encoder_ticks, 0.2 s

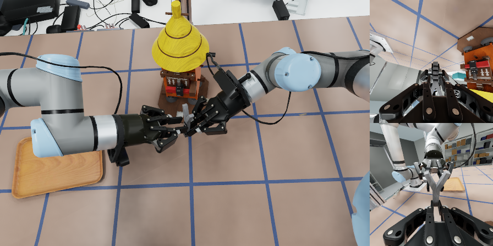R joints 91 -69 104 -76 -33 -136, 426 -8 195, -43 84 -34, 90 40 -16, 16. L joints -91 -102 -107 -211 -36 44, 422 16 239, 27 -83 -49, 90 40 -16, 32. Camera 166 -19 798, 42 4 -91, -3 -100 -5
3078,1262,3229,1183,1675,499,16,1014,886,835,-349,1638,2548,32

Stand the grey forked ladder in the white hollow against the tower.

3078,1261,3229,1183,1675,499,0,1005,880,839,-337,1633,2535,32
